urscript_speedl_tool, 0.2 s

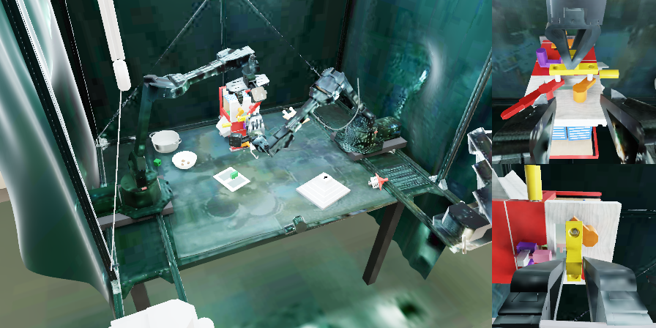R 12 754 1236, -37 -1 93, -2 -100 -2, 13. L 3 666 1231, -4 97 23, -92 6 -39, 43. Camera 936, 0 62 78, 100 0 0

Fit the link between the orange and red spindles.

speedl(in_tool([-0.004, 0.002, 0.020, 0.00, 0.00, 0.00]), a=5) # right
rq_move(255) # right
speedl(in_tool([0.000, 0.000, 0.000, 0.00, 0.00, 0.00]), a=5) # left
rq_move(52) # left
